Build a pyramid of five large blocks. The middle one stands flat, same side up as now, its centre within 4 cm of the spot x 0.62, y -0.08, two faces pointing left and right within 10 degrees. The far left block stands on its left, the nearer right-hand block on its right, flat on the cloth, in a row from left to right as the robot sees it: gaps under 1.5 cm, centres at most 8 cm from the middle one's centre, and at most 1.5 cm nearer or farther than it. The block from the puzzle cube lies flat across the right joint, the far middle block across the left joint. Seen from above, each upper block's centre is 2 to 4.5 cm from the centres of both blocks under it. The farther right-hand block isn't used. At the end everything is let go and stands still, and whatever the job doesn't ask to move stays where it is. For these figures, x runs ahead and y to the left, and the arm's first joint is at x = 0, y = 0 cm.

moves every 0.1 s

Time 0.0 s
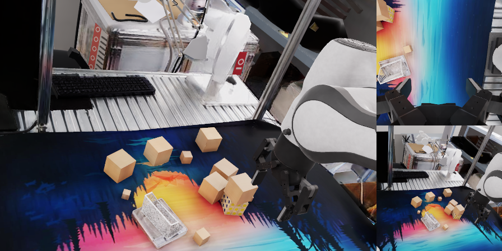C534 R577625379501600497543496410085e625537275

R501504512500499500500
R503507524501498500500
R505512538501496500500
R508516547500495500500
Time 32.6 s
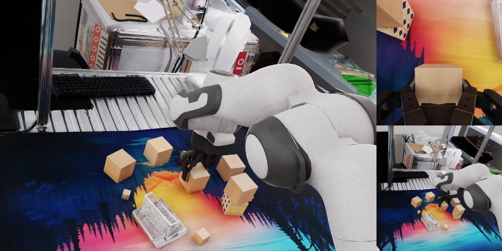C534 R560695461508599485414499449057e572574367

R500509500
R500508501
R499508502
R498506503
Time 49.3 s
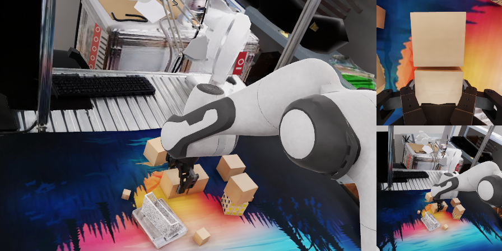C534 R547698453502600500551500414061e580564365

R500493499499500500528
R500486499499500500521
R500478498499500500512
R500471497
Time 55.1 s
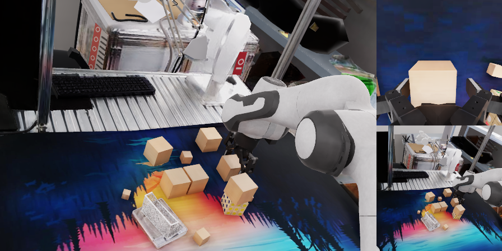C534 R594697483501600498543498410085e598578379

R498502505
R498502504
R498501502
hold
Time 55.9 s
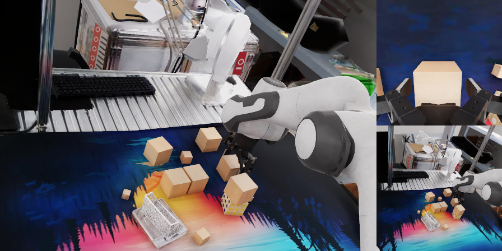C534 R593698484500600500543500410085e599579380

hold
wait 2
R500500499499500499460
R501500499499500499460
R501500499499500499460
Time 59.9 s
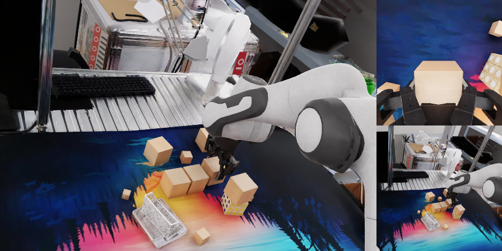C534 R577694472501600499551499414057e592569373

R501500492
R502503495
R502504498
R501504501
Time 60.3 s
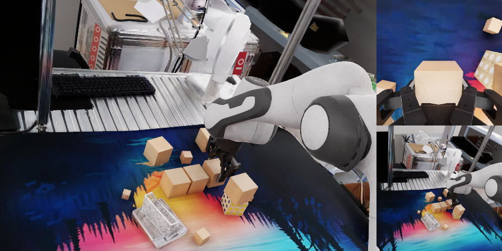C534 R577694470500600499551499414057e593567372

R500502502
R499501503
R499501504
R499501503
R499501503
R499501503
R499501503
R499501503
R500501503
R500502503
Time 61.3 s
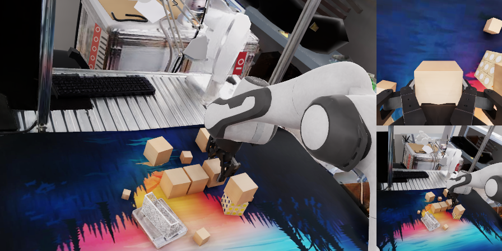C534 R577694470500600499551499414057e593567372

R500502502
R500503501
R500502500
hold
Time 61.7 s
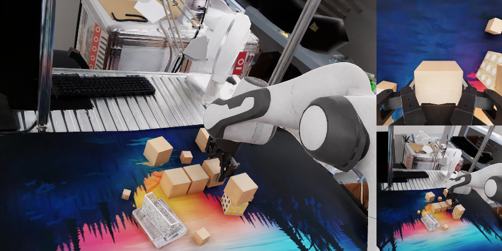C534 R577694470500600499551499414057e593568372

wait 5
R499502498
R497504497
R495506496
R495506496
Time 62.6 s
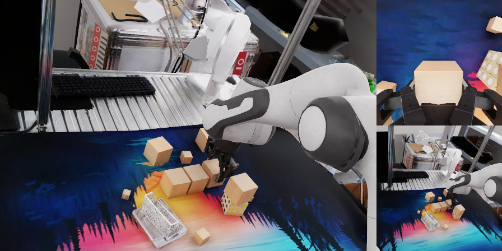C534 R576695470500600499551499414057e593568373

R497507497
R498507498
R500507500
R500507500
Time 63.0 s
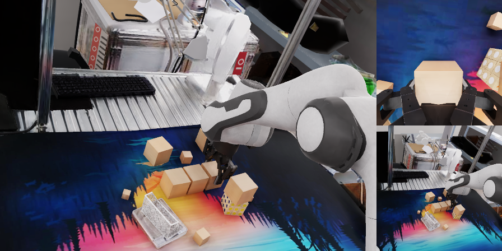C534 R576697469500600498551498414057e592569373

R500506501
R499504502
R499503503
R499502503
R499502503
R499502503
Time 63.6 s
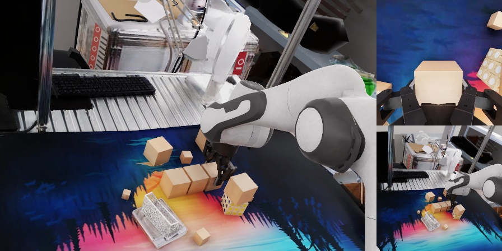C534 R576697469500600498551498414057e592569373

R499502502
R499502501
hold
hold
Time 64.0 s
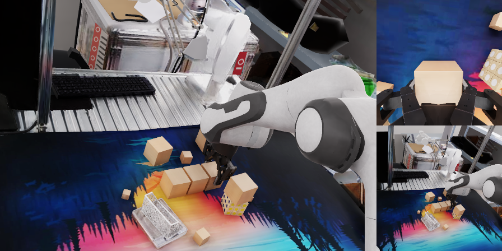C534 R576698470500600499551499414057e592569373

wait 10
R500500500
hold
hold
hold
R500499500500500500523
R500499500500500500523
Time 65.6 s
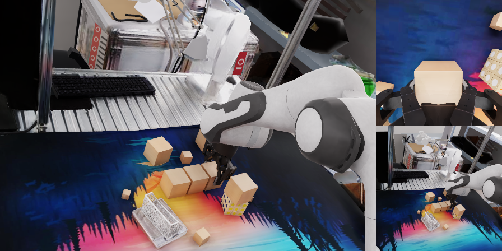C534 R576698470500600499551499414060e592569373

R500494500500500500523
R500487500500500500517
R501480502500500500508
R502474502
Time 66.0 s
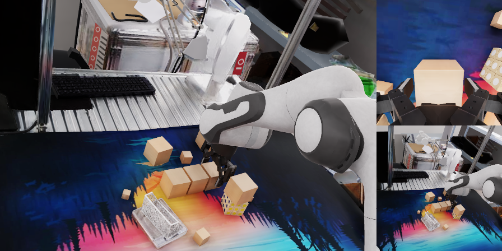C534 R575698470500600499551499414080e592569373

R502466501
R503460499
R505445494
R508433490
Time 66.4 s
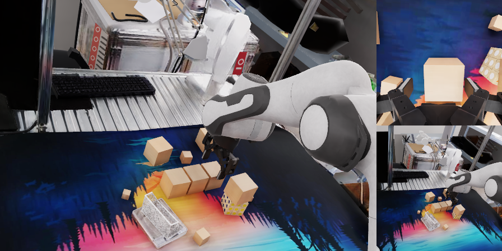C534 R574690471499600500551501414080e593565371

R517425477498499499500
R526422465498497498500
R526441465498497498500
R530460456498496499500
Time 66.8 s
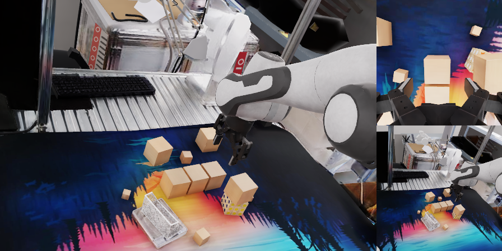C534 R578673468499600501551501414080e595556363

R531477452497496499500
R532488451497495499500
R529490457498495499500
R525492464500495499500
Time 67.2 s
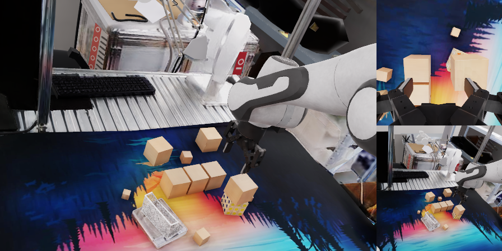C534 R585671458500600498553498415080e598549357

R522493469501496500500
R519494473501496500500
R517494477501496500500
R515493480501497500500
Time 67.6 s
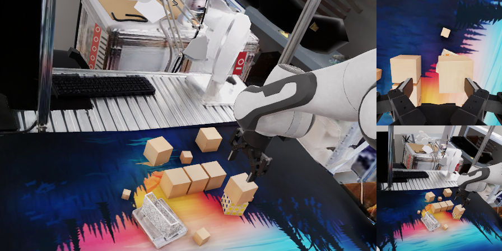C534 R588672453500600498554499416080e600546354

R514492482501497500500
R513492483501497500500
R513492484500497500500
R513492485500497500500
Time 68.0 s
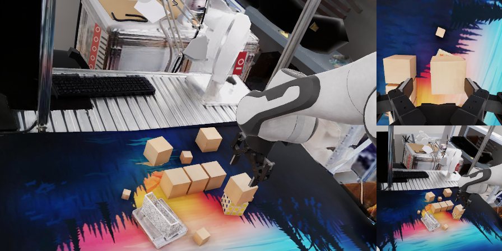C534 R590673450500600498554499416080e601545353

R511491488
R510490490
R508489492
R508489492
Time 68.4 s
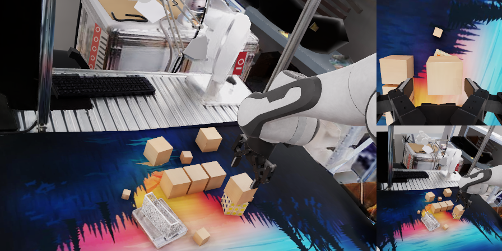C534 R591674449500600498555498416080e601545352

R508489493
R508490493
R507490493
R504493495
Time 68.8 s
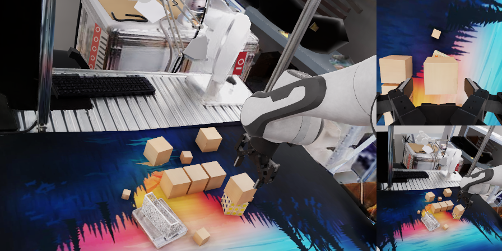C534 R592672448500600498556499417080e602544351

R502496496
hold
hold
R499503501
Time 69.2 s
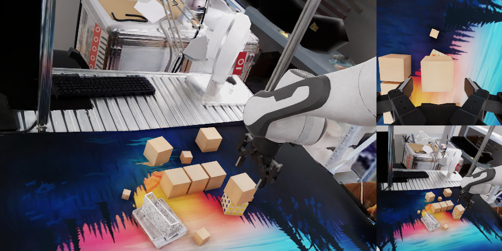C534 R593671447500600499556499417080e602543349

R499502502
R499502503
R499502503
R499502503
R499502503
R499502503
R499502503
R499502503
R499501503
R499501503
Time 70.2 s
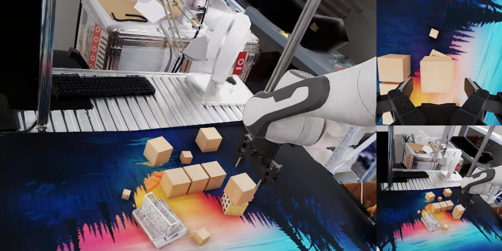C534 R593671447500600498557499418080e602543349

R499500503
hold
hold
hold
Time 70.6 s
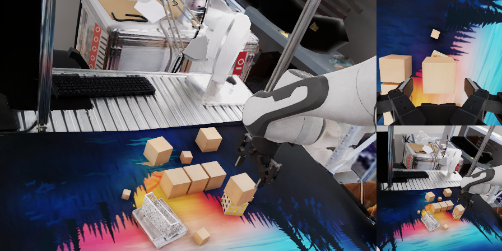C534 R593671448500600499557499418080e602543350

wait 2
R500510499500500500505
R500518499500500500505
R500523499
R500524499
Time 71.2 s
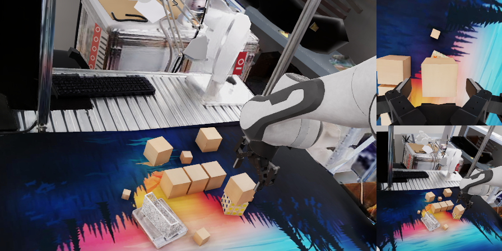C534 R593675448500600498557499418085e601545352

R500521498
R500516499
R500512499
R500510499
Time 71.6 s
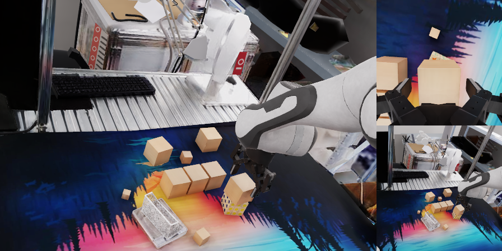C534 R593680448501600498557498418085e601547355

R500510499
R500510499
R500509499
R500506499
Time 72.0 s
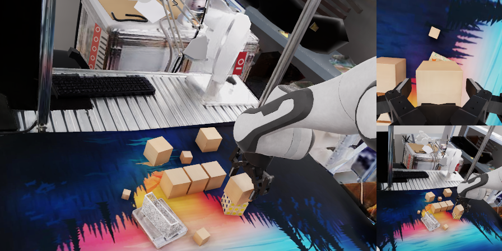C534 R593683448501600498557498418085e600548356

R500503499
hold
hold
hold
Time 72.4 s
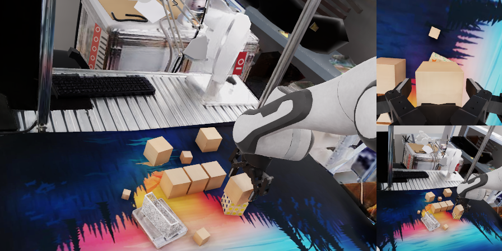C534 R593683448501600499557498418085e600548356

hold
hold
hold
R500500498500500500460
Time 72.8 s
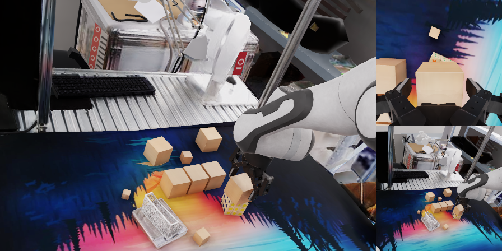C534 R593683448500600499556499417085e600548356

R500500498500499500460
R500500498500499500460
R500500498500499500460
R500500499500500500460
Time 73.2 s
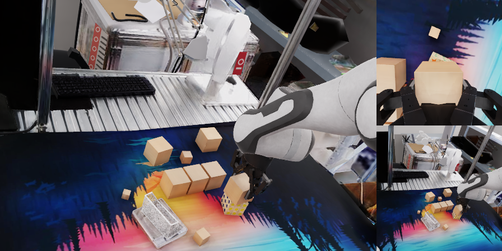C534 R593684448500600499557499418057e600548356

R500500499500500500460
R500500499500500500460
R500500499500500500460
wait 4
R500494499
R500488499
R492479505
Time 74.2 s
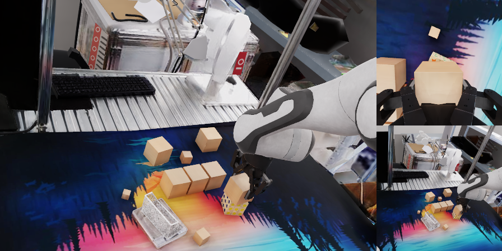C534 R592683448500600499557499418057e600548356

R485471511500501500490
R474471519500502500490
R465475527499504499490
R464481529498505499490
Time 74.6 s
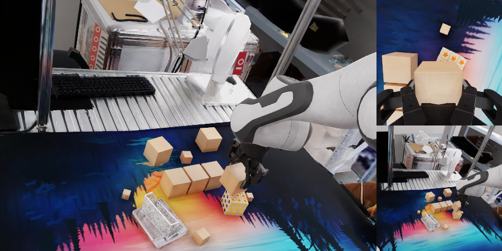C534 R586677451499600501557501418057e599547355

R464490531498505499490
R468499532498505498490
R473505531498505498490
R477507529497505498490
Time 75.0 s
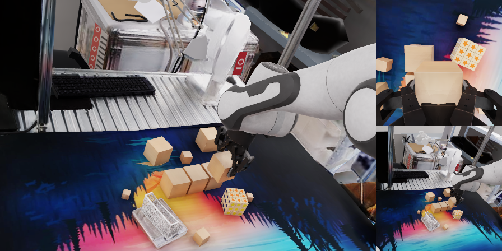C534 R576675457498600501555502416057e596550357

R484506524497504498490
R487506521498504498490
R489506518498504498490
R490506516498503498490
